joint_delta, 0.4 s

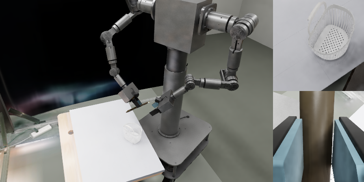R joints 152 -79 -54 61 27 28 -158, 321 -71 241, -13 72 -68, 95 28 12, 16. L joints -78 -90 143 -101 8 47 11, 345 77 296, 42 -59 -69, -86 -50 -10, 82. Torso joints 145. Base. Camera 1239 757 1201, -61 -56 -56, -68 73 0

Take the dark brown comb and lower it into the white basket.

R500500500500500500500493 L504499587498471500571500 B500500500
